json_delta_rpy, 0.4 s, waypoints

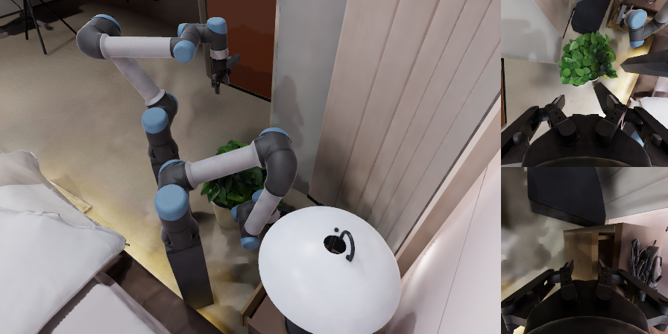R 466 -295 306, 32 -46 -83, 47 -68 56, 50. L 328 252 862, 1 -2 -100, -66 -75 1, 85. Camera 45 -1008 1660, 22 66 -72, 95 -32 0

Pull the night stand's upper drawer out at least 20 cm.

{"right": {"position": {"x": -67.6, "y": 93.1, "z": 1.6}, "rotation": {"roll": 0.0, "pitch": 0.2, "yaw": 0.1}, "grip": 0.58}, "left": {"position": {"x": 0.0, "y": 0.0, "z": -0.1}}}
